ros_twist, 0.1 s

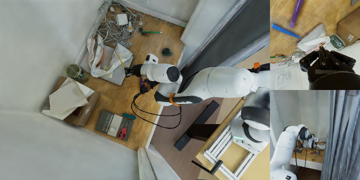R 745 225 149, 66 20 -72, 15 91 39, 6. Camera 498 421 1102, 13 -14 -98, -73 -68 0

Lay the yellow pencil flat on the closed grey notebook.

twist: {linear: {x: -0.075, y: 0.121, z: -0.028}, angular: {x: -0.19, y: 0.04, z: 0.46}}
gripper: {position: 0.000}
